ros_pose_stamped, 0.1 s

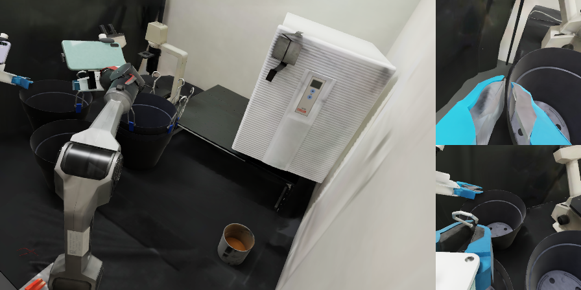R 362 94 304, 37 80 -46, 91 -41 3, 5. L 409 384 175, 88 13 -46, 24 -95 19, 1. Camera -262 -538 775, 81 21 -55, 42 -86 28
right_pose: {position: {x: 0.3622, y: 0.0945, z: 0.3039}, orientation: {x: -0.714, y: -0.470, z: -0.441, w: 0.272}}
right_gripper: {position: 0.0049}
left_pose: {position: {x: 0.4095, y: 0.3837, z: 0.1755}, orientation: {x: 0.842, y: 0.152, z: 0.518, w: 0.018}}
left_gripper: {position: 0.0011}

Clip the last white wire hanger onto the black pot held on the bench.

right_pose: {position: {x: 0.3636, y: 0.1204, z: 0.3119}, orientation: {x: -0.689, y: -0.492, z: -0.450, w: 0.285}}
right_gripper: {position: 0.0000}
left_pose: {position: {x: 0.4095, y: 0.3838, z: 0.1755}, orientation: {x: 0.842, y: 0.152, z: 0.518, w: 0.018}}
left_gripper: {position: 0.0000}
